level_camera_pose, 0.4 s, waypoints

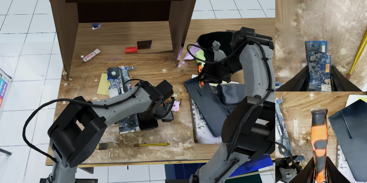R 253 613 393, -40 90 17, 91 41 -3, 18. L 45 745 257, 4 100 -4, 20 -5 -98, 36. Camera 787, 1 88 48, 100 -1 0
R563653348460590517591541497018 L511686314504600496520495402036

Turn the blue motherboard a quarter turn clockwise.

R563653348460590517591541497000 L512687310508600498491499400000
